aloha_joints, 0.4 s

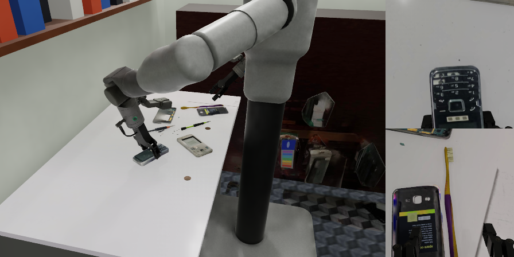R joints 47 85 -128 -129 55 -17 -39, 221 -238 65, 66 26 -70, 36 -93 -1, 68. L joints -69 57 100 -90 -8 -3 -63, 342 232 41, -18 -29 -94, -87 50 1, 54. Camera 4 1042 616, 21 -85 -49, -97 -24 1
[-1.197, 1.001, 1.742, -1.570, -0.138, -0.050, -1.097, 0.75, 0.823, 1.482, -2.240, -2.244, 0.965, -0.301, -0.678, 0.94]

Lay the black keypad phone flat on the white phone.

[-1.056, 1.137, 1.674, -1.953, -0.410, 0.583, -0.703, 0.55, 0.823, 1.482, -2.240, -2.244, 0.965, -0.301, -0.678, 0.94]
